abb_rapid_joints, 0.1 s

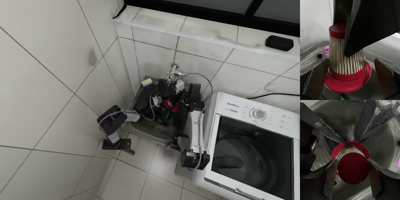R joints -7 59 62 -49 -35 -30, 266 -180 232, 64 50 -59, 61 -79 -1, 58. L joints -47 99 36 74 28 -5, 246 -159 195, 24 -96 17, -97 -24 0, 87. Camera -128 -37 970, 46 2 -89, 1 -100 -2
T_ROB_R: MoveAbsJ [-7.3,58.8,61.7,-48.9,-35.2,-29.8], vmax, fine, tool0;
T_ROB_R: g_MoveTo 57.7;
T_ROB_L: MoveAbsJ [-47.2,99.0,36.4,74.0,28.0,-5.2], vmax, fine, tool0;
T_ROB_L: g_MoveTo 87.0;

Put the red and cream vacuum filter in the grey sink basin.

T_ROB_R: MoveAbsJ [-7.3,58.7,61.7,-48.9,-35.2,-29.8], vmax, fine, tool0;
T_ROB_R: g_MoveTo 29.5;
T_ROB_L: MoveAbsJ [-48.1,100.5,39.0,70.3,25.6,-4.3], vmax, fine, tool0;
